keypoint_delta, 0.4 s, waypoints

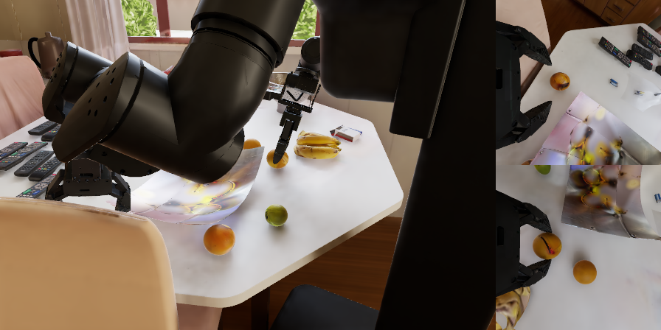R 91 526 990, -28 95 -14, 21 21 95, 70. L -324 454 593, -26 93 27, 93 17 32, 88. Camera 547, 0 48 88, 100 0 0

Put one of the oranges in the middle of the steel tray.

R500476500508508540490491461 L500500499495500498503501501
